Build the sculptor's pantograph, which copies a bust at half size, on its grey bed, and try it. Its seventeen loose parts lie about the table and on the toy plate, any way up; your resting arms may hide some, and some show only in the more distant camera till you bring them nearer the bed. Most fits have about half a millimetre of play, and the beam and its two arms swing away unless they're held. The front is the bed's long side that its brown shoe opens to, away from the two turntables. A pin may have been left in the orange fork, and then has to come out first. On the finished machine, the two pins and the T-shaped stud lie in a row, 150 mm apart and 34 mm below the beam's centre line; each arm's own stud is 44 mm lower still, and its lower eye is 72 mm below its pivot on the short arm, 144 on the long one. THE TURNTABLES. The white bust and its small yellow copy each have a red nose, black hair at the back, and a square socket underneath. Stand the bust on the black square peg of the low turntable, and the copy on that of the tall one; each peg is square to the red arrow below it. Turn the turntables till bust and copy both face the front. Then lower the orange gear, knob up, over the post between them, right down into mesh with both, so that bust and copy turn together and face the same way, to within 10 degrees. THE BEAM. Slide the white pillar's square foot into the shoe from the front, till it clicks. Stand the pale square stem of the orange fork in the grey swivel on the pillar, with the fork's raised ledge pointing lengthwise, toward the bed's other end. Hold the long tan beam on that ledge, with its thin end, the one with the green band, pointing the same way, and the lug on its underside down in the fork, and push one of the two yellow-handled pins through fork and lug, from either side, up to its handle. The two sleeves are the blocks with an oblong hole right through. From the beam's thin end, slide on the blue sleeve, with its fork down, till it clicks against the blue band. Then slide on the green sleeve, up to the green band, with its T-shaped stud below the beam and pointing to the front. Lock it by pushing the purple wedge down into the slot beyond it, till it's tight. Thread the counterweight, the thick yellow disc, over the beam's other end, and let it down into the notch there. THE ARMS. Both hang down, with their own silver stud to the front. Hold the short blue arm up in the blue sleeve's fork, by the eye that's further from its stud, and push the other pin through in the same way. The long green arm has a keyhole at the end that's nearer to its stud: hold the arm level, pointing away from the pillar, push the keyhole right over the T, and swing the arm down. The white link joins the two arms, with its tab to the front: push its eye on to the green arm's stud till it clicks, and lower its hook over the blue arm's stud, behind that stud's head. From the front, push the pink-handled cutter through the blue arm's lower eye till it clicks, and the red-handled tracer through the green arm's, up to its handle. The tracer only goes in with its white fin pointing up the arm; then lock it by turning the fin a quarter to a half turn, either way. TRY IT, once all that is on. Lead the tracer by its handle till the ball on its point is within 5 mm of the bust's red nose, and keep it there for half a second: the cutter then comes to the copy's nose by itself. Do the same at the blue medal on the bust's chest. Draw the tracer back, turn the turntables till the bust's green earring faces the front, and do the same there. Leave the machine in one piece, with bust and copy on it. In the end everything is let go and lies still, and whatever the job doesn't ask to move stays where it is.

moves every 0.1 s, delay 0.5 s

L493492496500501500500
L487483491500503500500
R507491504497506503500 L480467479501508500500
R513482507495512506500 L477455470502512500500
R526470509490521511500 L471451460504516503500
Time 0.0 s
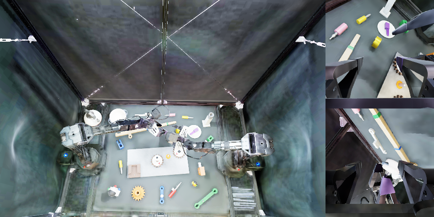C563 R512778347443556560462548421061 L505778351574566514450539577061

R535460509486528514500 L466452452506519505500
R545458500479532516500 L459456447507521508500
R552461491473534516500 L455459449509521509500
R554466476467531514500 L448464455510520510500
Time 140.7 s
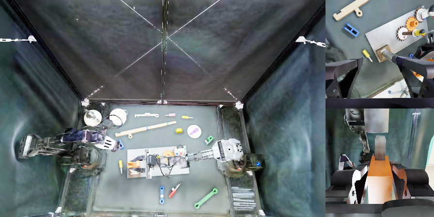C563 R454755289400501492508500400028 L435749314536593505412532534060

R500503492
R500503492
R500503491
R500503492
R500502492
R500503492
R500503492
R500503492
R500504492
R500504492
R500503493
R500501494
R500501494
R500500496
R500500498
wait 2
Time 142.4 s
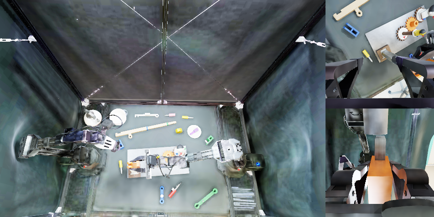C563 R454755289400501492508500400028 L435749314536593505412532534060

hold
R500503502500500502490
R499506504501499504490
R500505506501499506490
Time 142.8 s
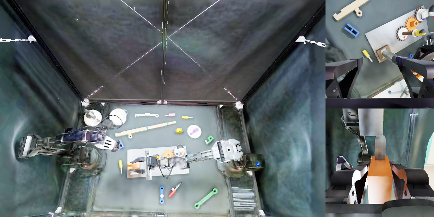C563 R454756288400501491509500400028 L435749314536593505412532534060

R500503507501499507490
R499503511501499507490
R499503513501499507490
R499500514502500508490
R498499513502500508490
R499502510501500505490
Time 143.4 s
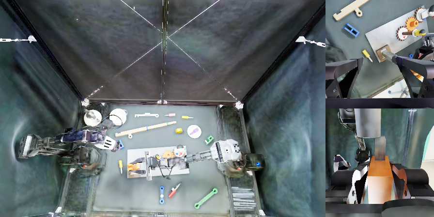C563 R454756286401493488512501401028 L435749314536593505412532534060

R500505507501501501490
R500504507
R500505506
R500503507
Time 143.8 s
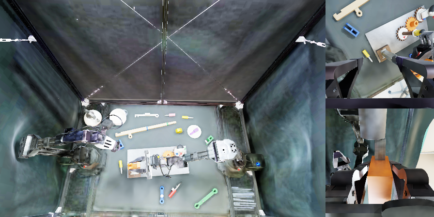C563 R454755288402484485514504401028 L435749314536593505412532534060

R500504507
R500504507
R500504507
R499504506
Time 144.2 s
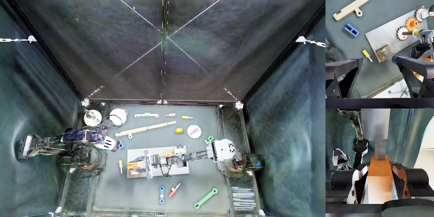C563 R454755288403482485515504401028 L435749314536593505412532534060

R499503506
R500502506
R500503506
R500503505
R499502506
R499503506
R499502505
R499503505
R500503504
R500502504
R498502507500501502490
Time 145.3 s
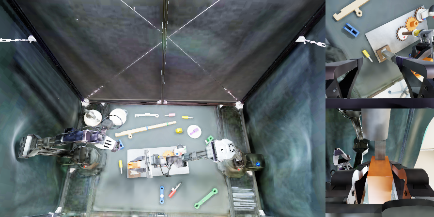C563 R454755289403482485514504401028 L435749314536593505412532534060

R496500510500502504490
R496502510500502503490
R496501509500502502490
R497499508501501503490
R498501505
R499504502500500500490
R500504501
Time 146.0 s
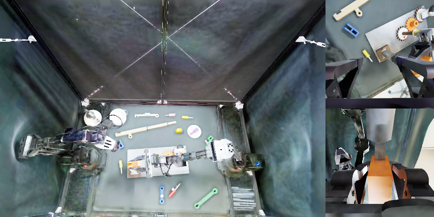C563 R454756290403480486513505401028 L435749314536593505412532534060

R500504501
R500504501
R500504502
R499503501
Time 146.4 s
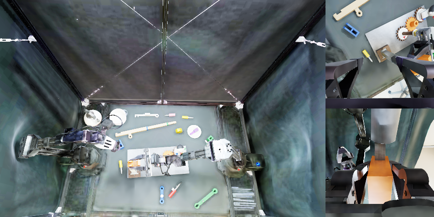C563 R454756291404477487513505401028 L435749314536593505412532534060

R499504501
R500504502
R500504502
R499504502
R499503501
R499504502
R499505502
R500504501
R500505501
R499503502
R499504502
R500504501
R500505501
R499503502
R499503501
R499503502
R500504501
R500503502
R500505501
R499503502
R499504501
R498506502501501501490
R496508502502502502490
R496508503
R497511504
R498515505
R498517505
R499517504500501497490
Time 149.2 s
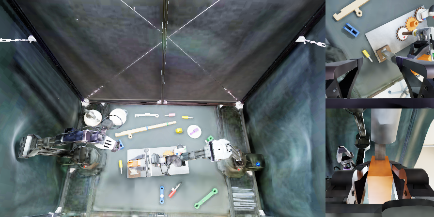C563 R454756291404475487512507401028 L435749314536593505412532534060

R499519505500501496490
R498521505500501496490
R499524505500501496490
R499525504501501496490
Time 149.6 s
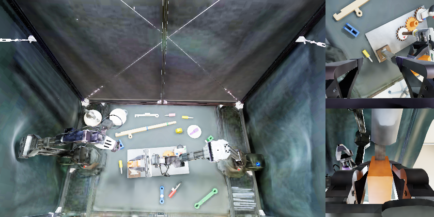C563 R454756290405472487512507401028 L435749314536593505412532534060

R499529504501501495490
R498531504500501494490
R498531504500501493490
R498534505500501493490
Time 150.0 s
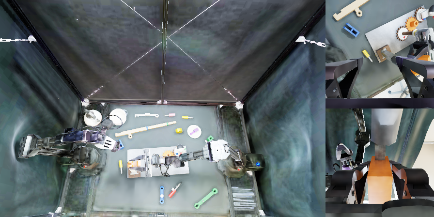C563 R454756291405471487512507401028 L435749314536593505412532534060

R498537504500501493490
R498537504500501492490
R498540504501501492490
R498542505501501492490
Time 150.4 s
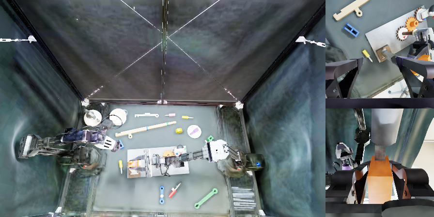C563 R454756290406469487511508401028 L435749314536593505412532534060

R498545505500501491490
R500500500500500500490
hold
R500504500
